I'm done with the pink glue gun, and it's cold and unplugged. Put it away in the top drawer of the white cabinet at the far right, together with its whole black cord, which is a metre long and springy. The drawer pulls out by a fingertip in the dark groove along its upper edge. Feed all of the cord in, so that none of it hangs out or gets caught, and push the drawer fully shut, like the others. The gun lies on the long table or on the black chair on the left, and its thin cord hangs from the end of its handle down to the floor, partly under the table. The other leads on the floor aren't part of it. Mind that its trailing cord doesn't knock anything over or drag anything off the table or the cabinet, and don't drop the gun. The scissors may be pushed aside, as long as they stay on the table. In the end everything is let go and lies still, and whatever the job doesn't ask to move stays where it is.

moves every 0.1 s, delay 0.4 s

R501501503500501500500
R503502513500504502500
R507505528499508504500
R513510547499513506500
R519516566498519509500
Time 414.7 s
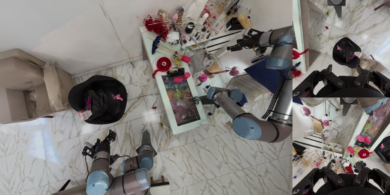C584 R653675363472588538419500441088 L437673207472588539420500440087

R526523583498524512500
R534531598498529514500
R541541609497533517500
R548551617497537519500
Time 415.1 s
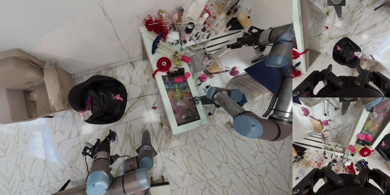C584 R655676371472588539415497448088 L437673207472588539420500440087

R539543591498529516500
R544551592498531517500
R550561593498533519500
R559575599497537522500
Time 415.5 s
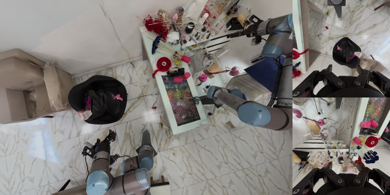C584 R663684395472585544406485470088 L437673207472588539420500440087

R548562578498530518500
R553572577497532520500
R556581572497534522500
R563594572497537525500
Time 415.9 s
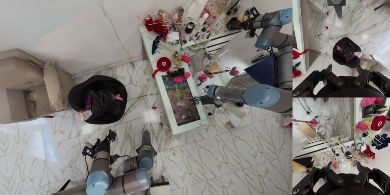C584 R673696418472582550405470496088 L437673207472588539420500440087

R550577555498530520500
R552583549498530521500
R552587542498530522500
R554595538498532524500
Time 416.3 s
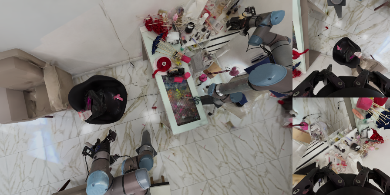C584 R688717440473578556416452526088 L437673207472588539420500440087

R554600532498533525500
R550599524499532525500
R544593516499530524500
R538584509499526521500
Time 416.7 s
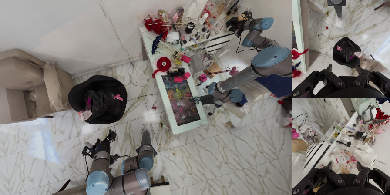C584 R700738451474575561435440547088 L437673207472588539420500440087

R531572503499522518500
R524558500499517515500
R517542499500513511500
R510527498500508507500
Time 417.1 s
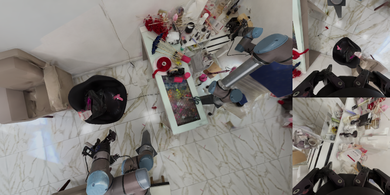C584 R711760456476571567462430561088 L437673207472588539420500440087

R506516499500505504500
R503508499500502502500
R501504499
R501502500
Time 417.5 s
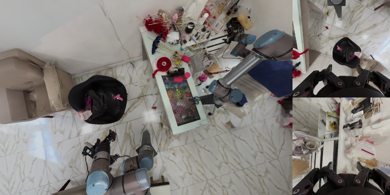C584 R716770457477569569476428565088 L437673207472588539420500440087

hold
hold
hold
hold
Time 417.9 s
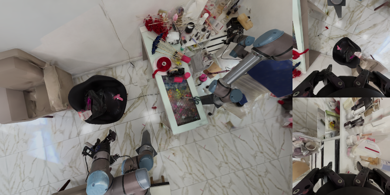C584 R716772456477568569478427565088 L437673207472588539420500440087

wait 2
R501501505
R501503509
R502504513
R501505512
R501505513
R501505513
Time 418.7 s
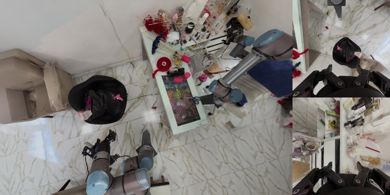C584 R717773457477568569478427565088 L437673207472588539420500440087

R501505513
R501504512
R501504511
R501503508
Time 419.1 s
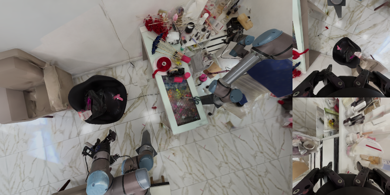C584 R717774461477568569478427565088 L437673207472588539420500440087

R500503508
R500503507
R500503507
R500503507
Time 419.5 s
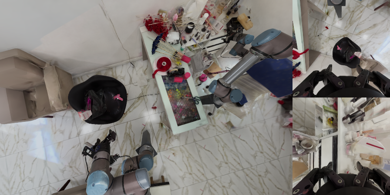C584 R718775463477568569478427565088 L437673207472588539420500440087

R500503506
R500503506
R500503505
R500503505
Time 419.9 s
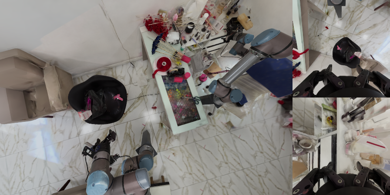C584 R718775465477568569478427565088 L437673207472588539420500440087

R499503504
R499503504
R498503503
R498503503
